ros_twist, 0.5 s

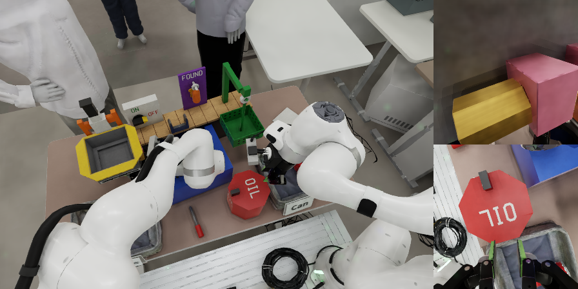R 331 -211 207, 6 23 -97, 97 -23 0, 32. L 516 240 182, 27 96 -4, 96 -27 0, 56. Camera 53 45 988, 48 -15 -86, -29 -96 0

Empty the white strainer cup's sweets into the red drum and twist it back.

right_twist: {linear: {x: 0.050, y: -0.001, z: 0.021}, angular: {x: 0.10, y: -0.05, z: -0.11}}
right_gripper: {position: 0.032}
left_twist: {linear: {x: 0.000, y: 0.000, z: -0.001}, angular: {x: 0.00, y: 0.00, z: 0.00}}
left_gripper: {position: 0.070}
